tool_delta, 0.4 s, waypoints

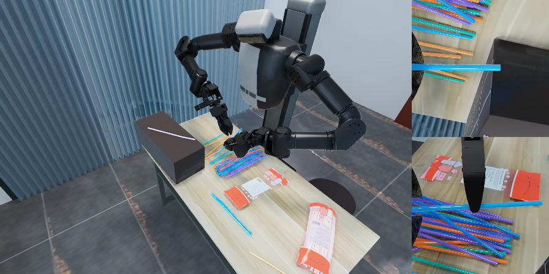R 125 819 993, 41 76 -50, -58 64 50, 20. L 104 848 923, -60 66 45, -54 -75 39, 6. Camera 997, 0 65 76, 100 0 0

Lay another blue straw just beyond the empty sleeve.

R500500500500500500501 L613459496504530457494
